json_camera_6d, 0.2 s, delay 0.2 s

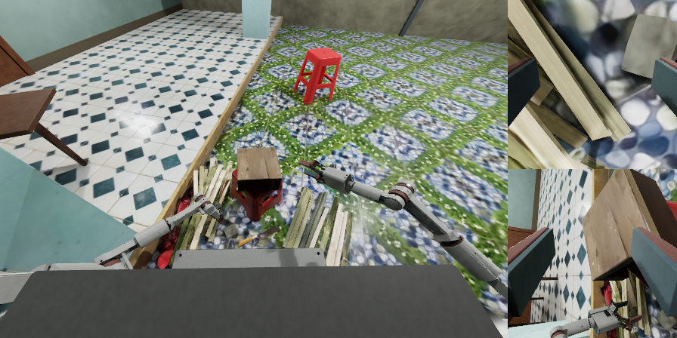R 211 -7 724, -57 -32 75, 47 63 62, 55. L -208 284 1019, 10 51 86, 71 57 -42, 77. Base. Camera 1095, 2 -61 -79
{"right": {"position": [0.211, -0.007, 0.724], "rotation": [0.670, -0.712, 0.209, 0.470, 0.625, 0.623], "gripper": 0.055}, "left": {"position": [-0.208, 0.284, 1.019], "rotation": [0.699, -0.649, 0.299, 0.708, 0.568, -0.420], "gripper": 0.077}, "base": [0.000, 0.000, 0.000]}

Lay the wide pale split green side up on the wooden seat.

{"right": {"position": [0.211, -0.007, 0.724], "rotation": [0.670, -0.712, 0.209, 0.469, 0.625, 0.625], "gripper": 0.056}, "left": {"position": [-0.225, 0.265, 1.037], "rotation": [0.611, -0.720, 0.329, 0.787, 0.505, -0.355], "gripper": 0.078}, "base": [0.000, 0.000, 0.000]}
